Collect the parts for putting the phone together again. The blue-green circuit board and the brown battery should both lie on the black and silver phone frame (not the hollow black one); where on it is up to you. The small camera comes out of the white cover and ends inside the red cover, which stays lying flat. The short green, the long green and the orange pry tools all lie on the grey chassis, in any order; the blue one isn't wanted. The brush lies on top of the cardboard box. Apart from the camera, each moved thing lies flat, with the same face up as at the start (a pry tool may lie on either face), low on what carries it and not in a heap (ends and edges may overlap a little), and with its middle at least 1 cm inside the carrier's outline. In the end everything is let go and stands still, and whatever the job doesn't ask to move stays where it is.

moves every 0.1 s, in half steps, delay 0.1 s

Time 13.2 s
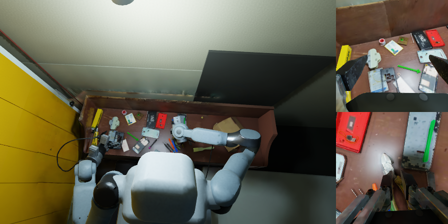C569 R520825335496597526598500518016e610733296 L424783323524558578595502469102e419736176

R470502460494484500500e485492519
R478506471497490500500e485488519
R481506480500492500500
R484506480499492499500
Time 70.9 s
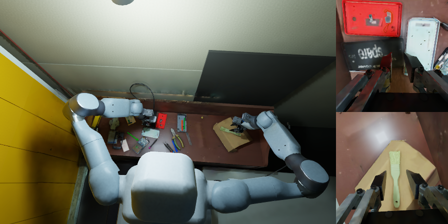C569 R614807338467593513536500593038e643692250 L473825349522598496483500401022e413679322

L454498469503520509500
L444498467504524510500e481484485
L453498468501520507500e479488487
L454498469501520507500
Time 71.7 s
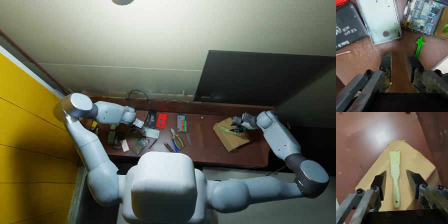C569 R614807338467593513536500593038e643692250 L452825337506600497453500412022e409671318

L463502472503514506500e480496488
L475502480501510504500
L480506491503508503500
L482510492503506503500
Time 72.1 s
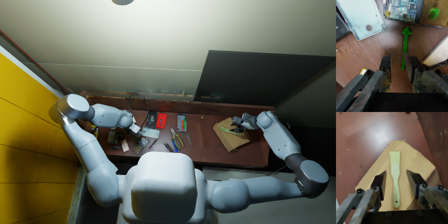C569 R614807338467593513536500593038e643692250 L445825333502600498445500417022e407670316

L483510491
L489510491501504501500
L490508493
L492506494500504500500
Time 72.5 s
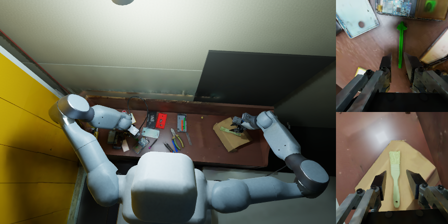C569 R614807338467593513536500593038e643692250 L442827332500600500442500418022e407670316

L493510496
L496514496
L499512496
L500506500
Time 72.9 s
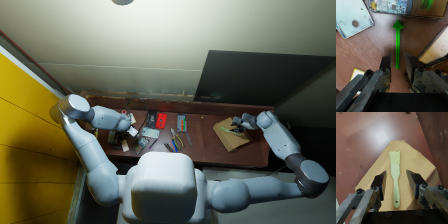C569 R614807338467593513536500593038e643692250 L441829331500600500441500419022e407671317

hold
hold
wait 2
L503510497
L503520492
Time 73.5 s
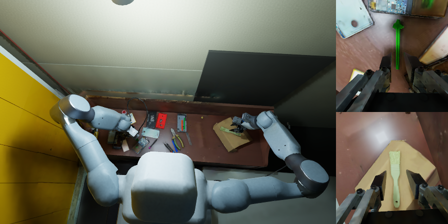C569 R614807338467593513536500593038e643692250 L441830331500600500441500419022e407672317

L503524492
L501524499
L498518504
L497512503
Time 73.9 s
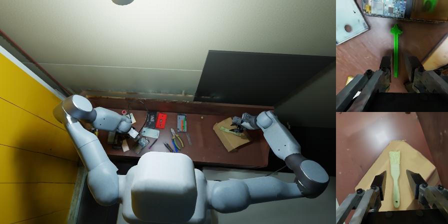C569 R614807338467593513536500593038e643692250 L442834329501600499441500419022e407675318

L498506504501500501479
L500502503501500501479
L499500501501500501489
L500500503501500501495
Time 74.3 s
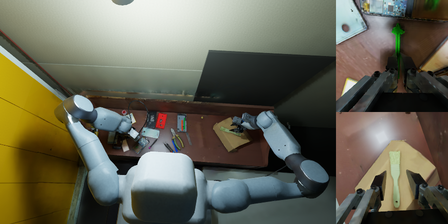C569 R614807338467593513536500593038e643692250 L441835329500600500441500419007e408677319

L500500503500500500494
L500500503500500500494
L500488506
L498478510
L500462511
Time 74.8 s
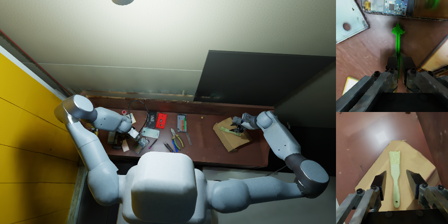C569 R614807338467593513536500593038e643692250 L441834330500600500441500419007e408675318

L500452506
L503468503
L504488499e489496491
L502498493e489504494
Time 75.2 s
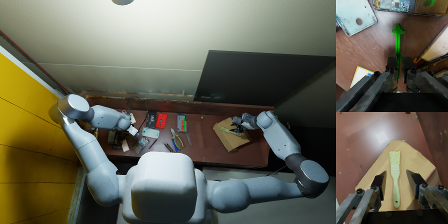C569 R614807338467593513536500593038e643692250 L441827332500600501441500419007e406670316

L503500497
hold
hold
L513494502
L527490508
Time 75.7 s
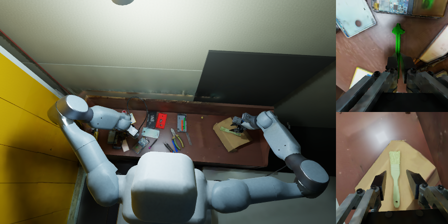C569 R614807338467593513536500593038e643692250 L442827331500600500441500419007e406670316

L551488515500508500494
L565488521500516500494
L560490520501514501494
L560494520500516500494
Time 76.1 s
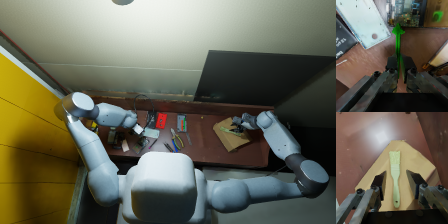C569 R614807338467593513536500593038e643692250 L452825334500600500436500423007e412670319

L566500520500522500494e536514521
L572500523501524499494e538518522
L546500511500514497494
L546500514499514499494
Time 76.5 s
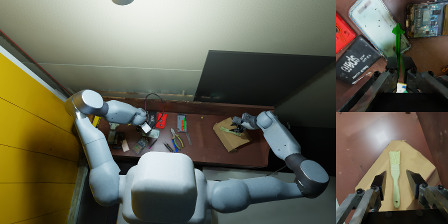C569 R614807338467593513536500593038e643692250 L465824338500600500425500434007e421672324

L558502517500520500494
L576500525501526499494
L545500512500516500494
L545500515500514500494e517518509
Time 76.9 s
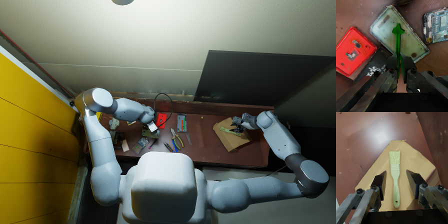C569 R614807338467593513536500593038e643692250 L475824341500600500417500444007e429673327

L558500517500520500494e521524510
L577498520500524497494
L548500513500514497494
L545500515500514500494e513524507
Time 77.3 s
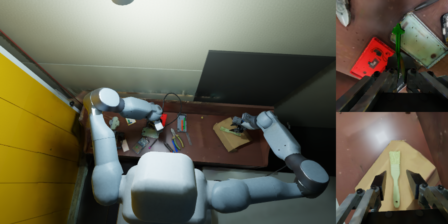C569 R614807338467593513536500593038e643692250 L487824344500600500410500456007e436677329

L558502517500520500494e520534509
L580500520500522497494
L546500514499514499494
L543498517500514500494e510530504
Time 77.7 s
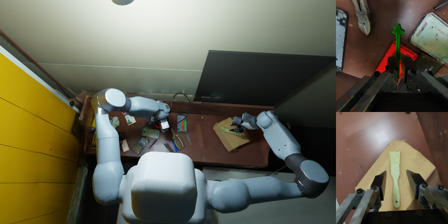C569 R614807338467593513536500593038e643692250 L498824347500600500406500467007e441681331

L555500520500520500494e514542506
L580500518499522496494
L549500514500514497494
L545500515500514500494e511536503
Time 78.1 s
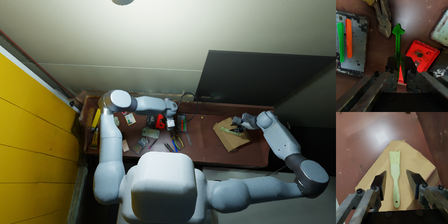C569 R614807338467593513536500593038e643692250 L510824350500600500402500481007e446688332

L556500518500520500494e518550502
L579500519499522496494
L548500513500514500494
L541508517501512501494e518546499
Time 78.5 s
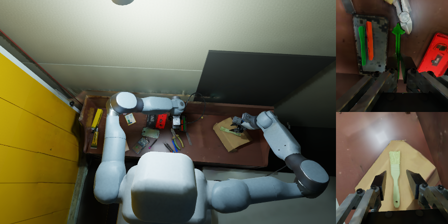C569 R614807338467593513536500593038e643692250 L520824353500600500400500494007e451694332

L550516518500518500494e523564498
L547512505497510497494
L524518505
L511530509500502500494e502552493
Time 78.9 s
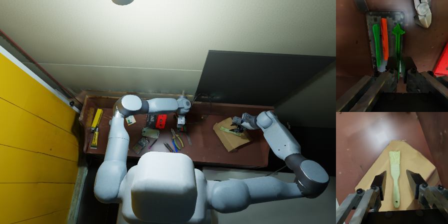C569 R614807338467593513536500593038e643692250 L528827355500600500400500503007e456702332

L508534503e495560491
L507530493
L501516499
L501508501
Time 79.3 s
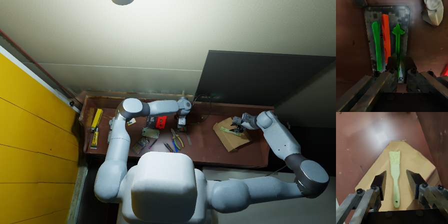C569 R614807338467593513536500593038e643692250 L529833356500600500400499503007e456710331

L503502500500500500514e490522496
L501502499500500500510e489522497
L502502496497500497507
hold
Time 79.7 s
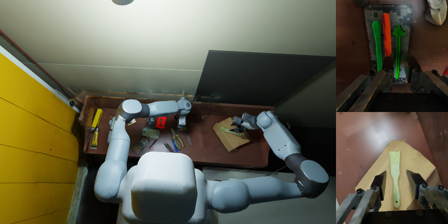C569 R614807338467593513536500593038e643692250 L529833356500600500400500503016e455713330

hold
hold
L500488500
L500478500
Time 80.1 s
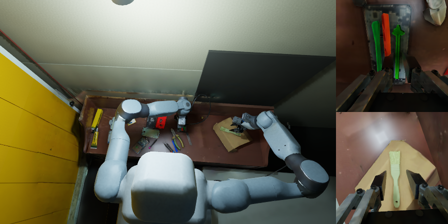C569 R614807338467593513536500593038e643692250 L529833356500600500400500503016e455713330

L501464501
L500458503e479502501
L500472503e482510498
L504492496
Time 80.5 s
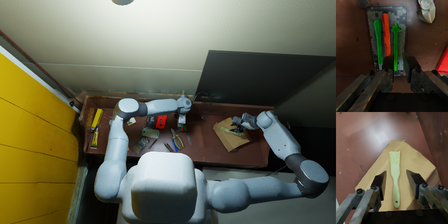C569 R614807338467593513536500593038e643692250 L529827357500600501400500503016e452712331

L503502494
hold
hold
hold
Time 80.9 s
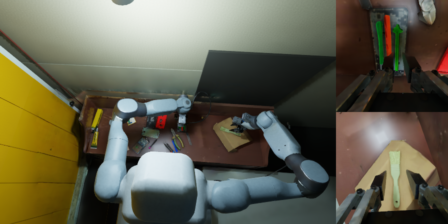C569 R614807338467593513536500593038e643692250 L529826356500600500400500503016e451712331

hold
L496488493500500500540
L493474484500500500540
L489450471500500500540
L487432460501500501523e456476503
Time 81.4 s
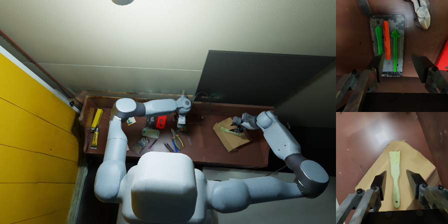C569 R614807338467593513536500593038e643692250 L527822352500600499400500504058e448710331

L492440466501500499512e462482500
L499458473
L496480490
L499492499
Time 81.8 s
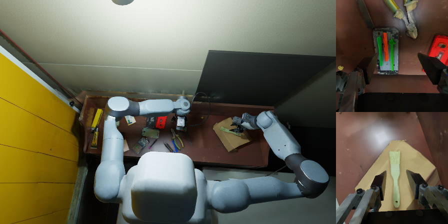C569 R614807338467593513536500593038e643692250 L526813347500600499400500504070e443707331

hold
hold
hold
hold
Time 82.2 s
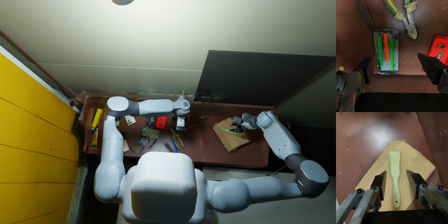C569 R614807338467593513536500593038e643692250 L526813347500600499400500504070e443707331

hold
hold
hold
hold
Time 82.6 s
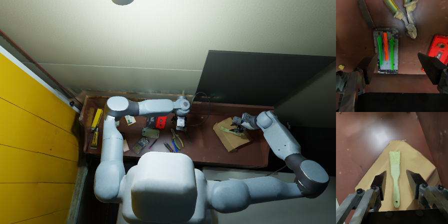C569 R614807338467593513536500593038e643692250 L526813347500600500400500504070e442707331

hold
hold
hold
hold
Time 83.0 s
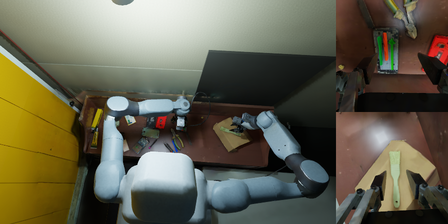C569 R614807338467593513536500593038e643692250 L526813347500600500400500504070e442707331

hold
hold
hold
hold
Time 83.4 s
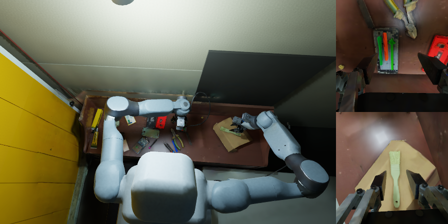C569 R614807338467593513536500593038e643692250 L526813347500600500400500504070e442707331

hold
hold
hold
hold
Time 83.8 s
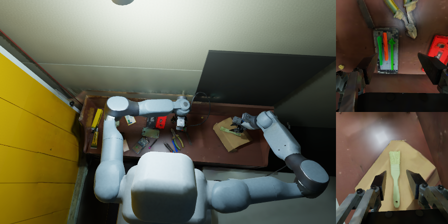C569 R614807338467593513536500593038e643692250 L526813347500600500400500504070e442707331

done
